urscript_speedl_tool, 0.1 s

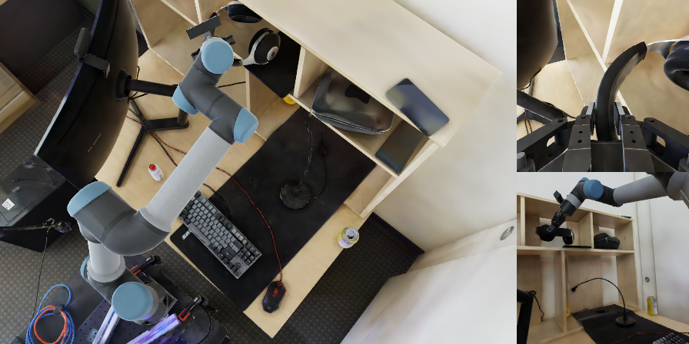R -139 1071 759, -16 76 63, 90 -15 40, 22. Camera 1644, 0 95 32, 100 0 0

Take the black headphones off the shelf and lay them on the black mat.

speedl(in_tool([-0.061, -0.073, -0.073, -0.11, -0.02, 0.12]), a=5)
rq_move(254)
